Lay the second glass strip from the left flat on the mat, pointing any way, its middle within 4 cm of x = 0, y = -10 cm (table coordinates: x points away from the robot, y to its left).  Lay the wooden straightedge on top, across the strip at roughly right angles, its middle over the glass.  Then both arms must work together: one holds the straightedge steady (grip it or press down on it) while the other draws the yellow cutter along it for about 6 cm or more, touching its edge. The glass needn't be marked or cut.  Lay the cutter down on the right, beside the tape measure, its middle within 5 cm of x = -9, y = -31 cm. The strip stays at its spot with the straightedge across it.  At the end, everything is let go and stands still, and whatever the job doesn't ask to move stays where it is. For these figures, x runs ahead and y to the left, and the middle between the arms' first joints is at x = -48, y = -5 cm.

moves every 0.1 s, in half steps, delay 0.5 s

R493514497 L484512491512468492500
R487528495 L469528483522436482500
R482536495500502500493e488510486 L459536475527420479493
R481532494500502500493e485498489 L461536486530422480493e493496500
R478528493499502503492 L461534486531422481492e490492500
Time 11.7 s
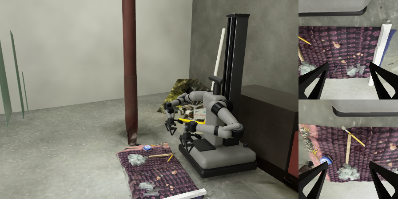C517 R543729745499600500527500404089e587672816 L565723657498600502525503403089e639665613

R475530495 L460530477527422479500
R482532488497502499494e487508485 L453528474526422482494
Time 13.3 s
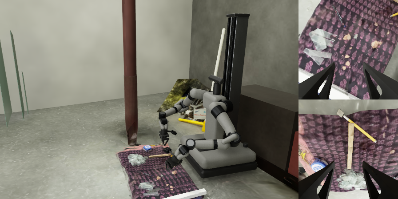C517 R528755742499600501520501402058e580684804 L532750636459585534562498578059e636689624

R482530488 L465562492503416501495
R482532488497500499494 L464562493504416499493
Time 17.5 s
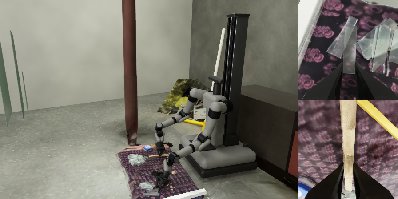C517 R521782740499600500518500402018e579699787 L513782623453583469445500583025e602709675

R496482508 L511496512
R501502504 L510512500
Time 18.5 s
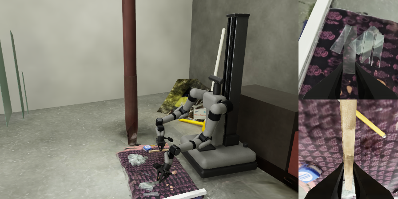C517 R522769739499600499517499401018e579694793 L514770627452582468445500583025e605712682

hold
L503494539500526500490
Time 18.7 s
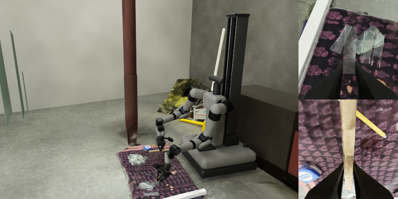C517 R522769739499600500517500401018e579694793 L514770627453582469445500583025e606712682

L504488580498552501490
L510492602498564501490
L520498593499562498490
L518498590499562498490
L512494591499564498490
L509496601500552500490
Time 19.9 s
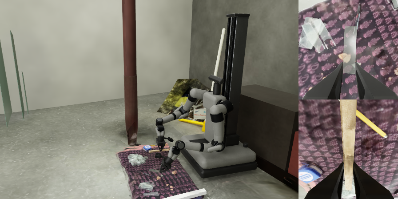C517 R522769739499600500517500401018e579694793 L519769664446584509517501599025e626717665

L497542573
L491540533
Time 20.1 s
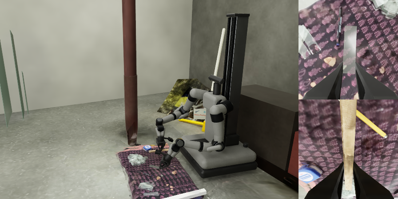C517 R522769739499600500517500401018e579694793 L518768676445583510520502598025e626717669

L492530513
L494522502
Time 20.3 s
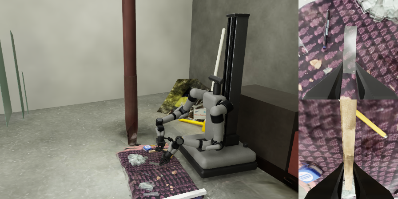C517 R522769739499600500517500401018e579694793 L519769687445583509518501598025e626719676

L492514498
L494508502
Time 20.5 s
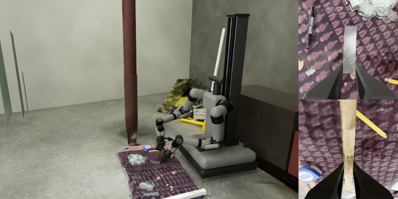C517 R522769739499600500517500401018e579694793 L520775695446583510518500598025e626719681

L493504500
L493500500499498503514
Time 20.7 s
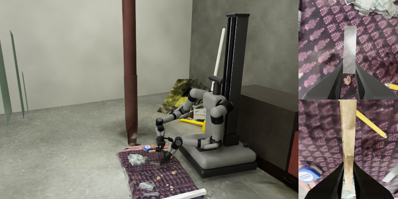C517 R522769739499600500517500401018e579694793 L521779697446584511519500598025e626719682

L493498500499498503511
L493496500499500503509
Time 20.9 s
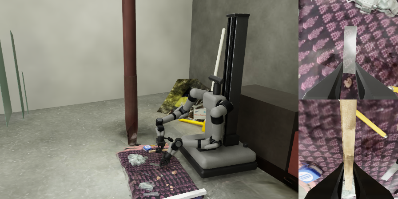C517 R522769739499600500517500401018e579694793 L520781697446583511519500598025e625719683

L494496499
L493496500
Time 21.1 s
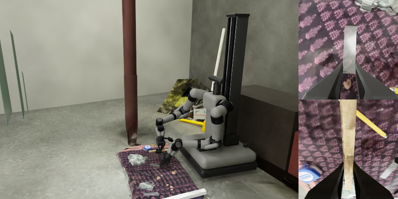C517 R522769739499600500517500401018e579694793 L520781697445583511519500598025e625719683

L494496502
L496496501
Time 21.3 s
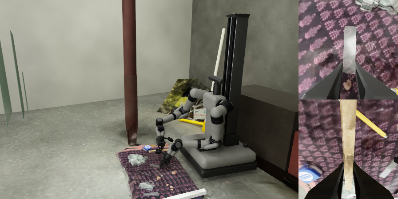C517 R522769739499600500517500401018e579694793 L520782697446583510518500598035e625719683

L497496499
hold
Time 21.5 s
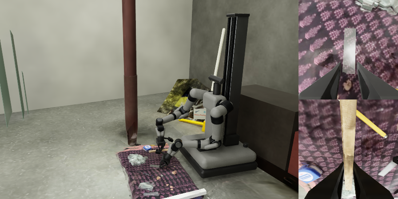C517 R522769739499600500517500401018e579694793 L520782697446583510518500598035e625719683

hold
L499472498498504501500
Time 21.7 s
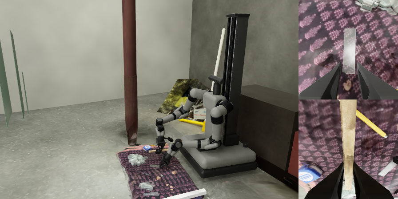C517 R522769739499600500517500401018e579694793 L520782697445583511518500598035e625719683

L499446496500508500500
L500448471494534502500
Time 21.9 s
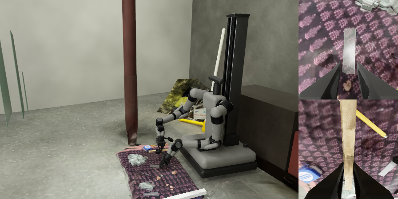C517 R522769739499600500517500401018e579694793 L520782697445583510518500598035e625719683

L500466447488558504500
R495502479500528500490 L508486419481568504500
R494504456500558500490 L505486412479568505500
R498504441497570499490 L508486419481570504500
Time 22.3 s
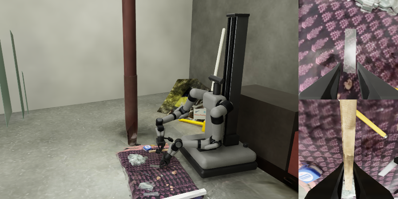C517 R522769739499600500517500401018e579694793 L520777696445583510520501598035e625719680

R500504432497570499490 L505484419480570502500
R496504437498572501490 L506486413480568502500
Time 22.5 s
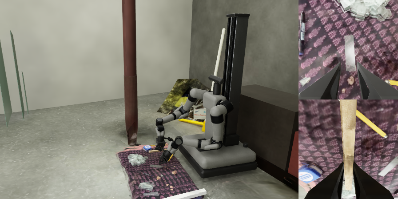C517 R522769739499600500517500401018e579694793 L519772693446582519539504592035e625716669

R493502437498572501490e518534459 L506488411480568502500
R493502437497572502490e510526454 L506486413480568502500
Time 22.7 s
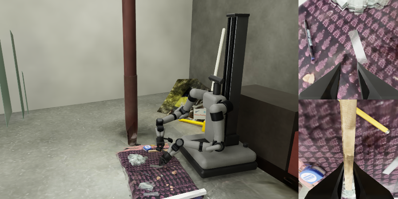C517 R520770738498600503496503400018e581696792 L520772684450583525559512580035e625711654

R490500439499568503490 L506484413478568503500
R485496440499570503490 L501488446487538502500
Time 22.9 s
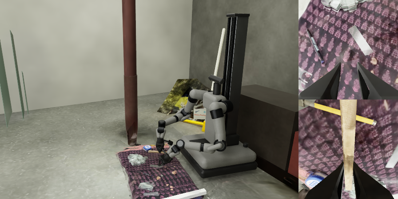C517 R521771731500600502471502404018e585701789 L519769679455583533577517562035e623704643

R491498434498570501490 L499492474496510501500
R498506433498572501490e495514416
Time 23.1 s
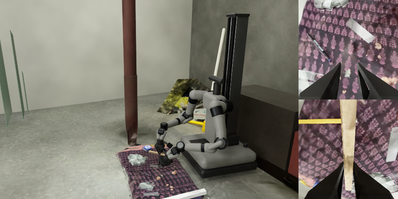C517 R520771725500600502446501416018e587705785 L520768671463585538589521540035e621697636

R496504435498572501490e486502413 L505504504
R488500440499570503490 L505504504
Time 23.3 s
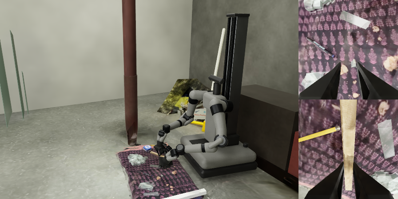C517 R519772721499600503427501432018e588708780 L521767664472587540596524515035e619692631

R479492442498572504490 L505502504
R488506440497544502490 L505502504
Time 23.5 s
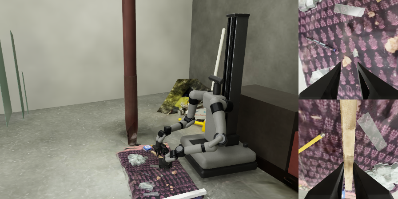C517 R517771715498600504412500452018e589711771 L520766659472588538596526511035e618689630

R491518445498518501490 L504504502
R490522468e481484469
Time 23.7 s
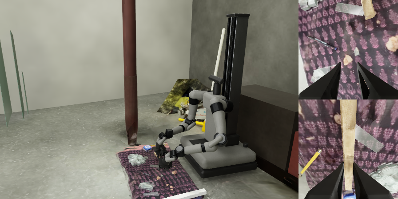C517 R519774709501600504403502476018e589712763 L520766659472588538596526511035e618689630

R492524491e485488489
R488520501
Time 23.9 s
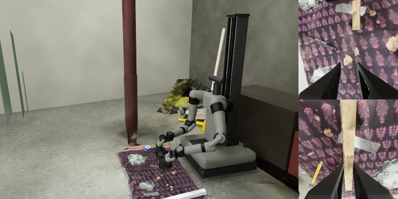C517 R518774705500600505400500502018e588711753 L520766659472588539596526511035e618689630

R496518501
R497514499
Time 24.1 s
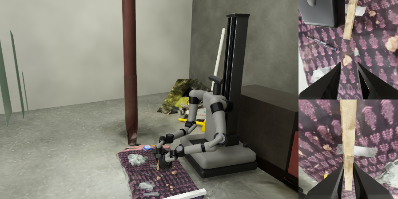C517 R518776698501600504400501509018e586710746 L521766659473588539596525510035e618689630

R497508492
R498506494497500499516
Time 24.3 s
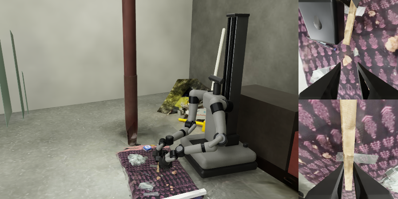C517 R517778698501600504401500510018e585709744 L521766659473588539596525510035e618689630

R499504496497500499516
R498500497498500501514
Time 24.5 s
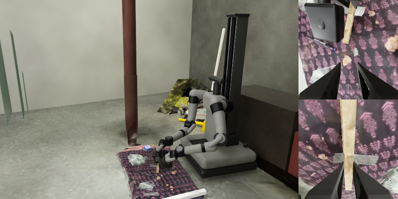C517 R516780699500600505401500511018e585708744 L521766659473588539596525510035e618689630

R498500497
R498500497
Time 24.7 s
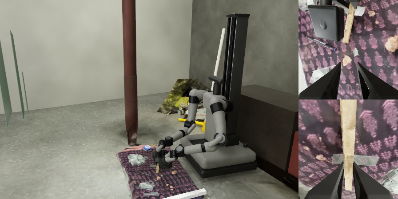C517 R516781699500600505401499511018e585708744 L521766659473588539596525510035e618689630

R498500497
R499500496
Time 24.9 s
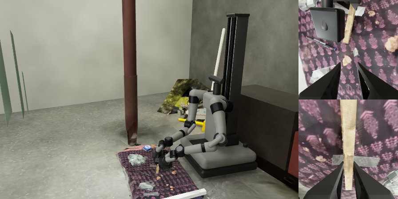C517 R516781699500600505401500511031e585708743 L521766659473588539596525510035e618689630

hold
hold
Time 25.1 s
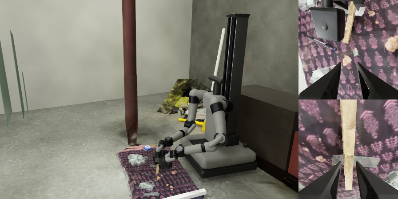C517 R516781699500600505401500511033e585708743 L521766659473588539596525510035e618689630

hold
hold
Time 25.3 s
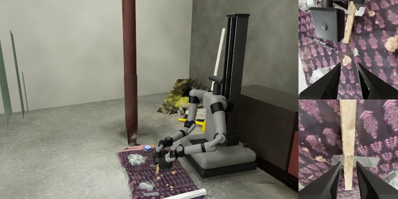C517 R516781699500600504401499511033e585708743 L521766659473588539596525510035e618689630

R502472503500498500500
R505444507500496500500
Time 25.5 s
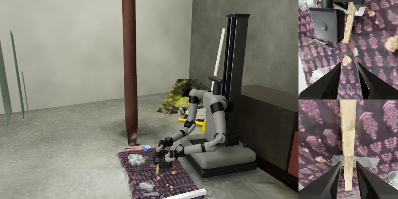C517 R516781698500600504401499511033e585708743 L521766659473588539596525510035e618689630

R511450519501464502500
R513474537502436503500
R527496550504422499500e487488626
R535504554506422498500e480474623
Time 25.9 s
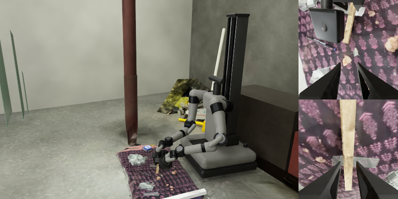C517 R517780698501600503401501510033e585709744 L521766659473588539596525510035e618689630

R523496555506422501500 L497502507499502498500
R514488551503424505500 L493504515498506497500
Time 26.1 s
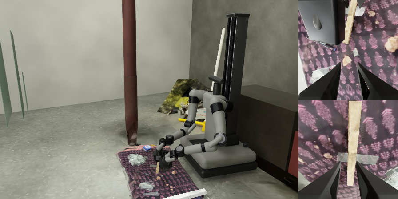C517 R517773697499600502400499501033e585709750 L521766659473588539596525510035e618689630

R520490547502422503500 L488504521498508497500
R527496547503422501500e471438578 L484502516498508497500
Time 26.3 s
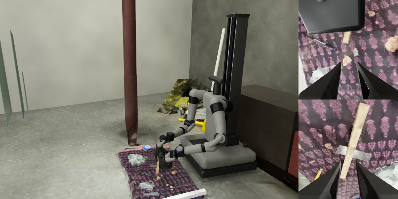C517 R520773701500600501404500473033e585709761 L521766659473588539596525510035e618689630

R526496548503422501500e467432564 L481498515497508499500
R517492549502422503500 L484500516497508499500
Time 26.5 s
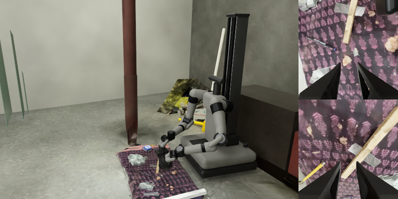C517 R524773705499600502415501447033e583706771 L521766660473588539596525510035e618690631

R517494549502424503500 L485502517499510498500
R523496545503424501500 L486502515498510497500
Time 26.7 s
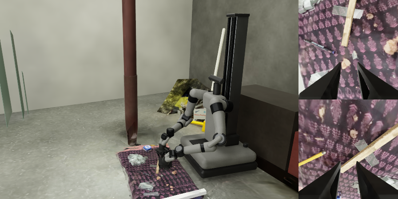C517 R526772709498600501433500426033e581702779 L521768662477589540597522508035e616690632

R525502546504424499500 L484500516499508498500
R518502548506422501500 L483498517497508499500
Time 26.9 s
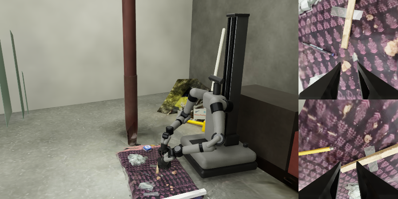C517 R530772712498600500457500410033e579696786 L519768664478589540598521506035e614691633

R517502546504422502500 L484500516497508499500
R519502545504422502500 L485500517498508497500
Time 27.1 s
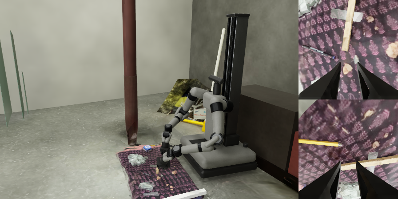C517 R531770715497600499484498401033e576691790 L519769666481590540598520503035e612691635

R521504544504424502500 L485500517498510497500
R522504543503424501500 L483500517497510499500
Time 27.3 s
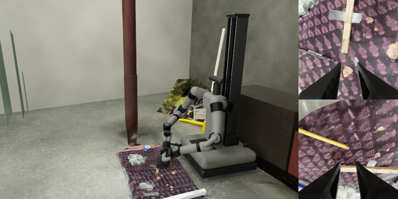C517 R535771719499600498512498401033e574687791 L518770667483590540598519500035e610691636

R526502538502422499500 L483500517497508499500
R528502537502422499500 L484500516499508498500
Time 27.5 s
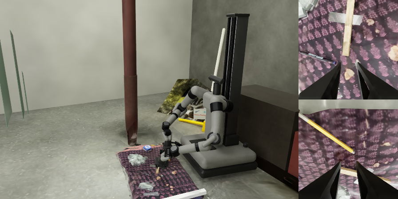C517 R537771722499600498539498408033e572684792 L517771669485590540598518498035e608691638

R517500527503452501500 L487496509
R486490512502486506500 L491494501
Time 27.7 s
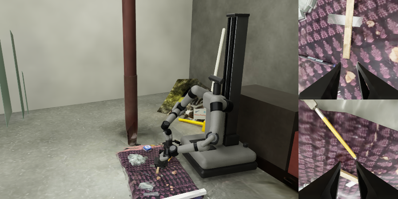C517 R540772727499600499562500422033e572683792 L516771671488591540599515495035e606691639

R471490500501500509500 L494494495
R491498501 L494494492
